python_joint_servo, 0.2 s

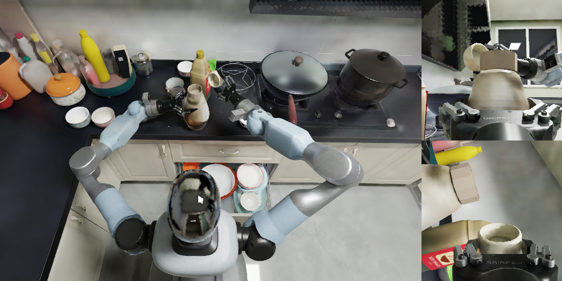R joints -86 -54 56 106 54 8 26, 651 -62 272, 81 58 4, 11 -23 97, 70. L joints 149 47 -118 -67 -102 -9 65, 595 20 182, 4 -97 22, -100 -4 -1, 98. Camera -157 -27 980, 55 -2 -83, 1 -100 3
right.servo_j([-1.503, -0.934, 0.973, 1.858, 0.950, 0.139, 0.461])
right.gripper.move(0.070)
left.servo_j([2.596, 0.822, -2.056, -1.165, -1.776, -0.162, 1.138])
left.gripper.move(0.098)

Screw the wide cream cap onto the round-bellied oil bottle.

right.servo_j([-1.500, -0.948, 0.941, 1.823, 0.793, 0.185, 0.493])
right.gripper.move(0.029)
left.servo_j([2.598, 0.821, -2.054, -1.166, -1.777, -0.158, 1.137])
left.gripper.move(0.058)
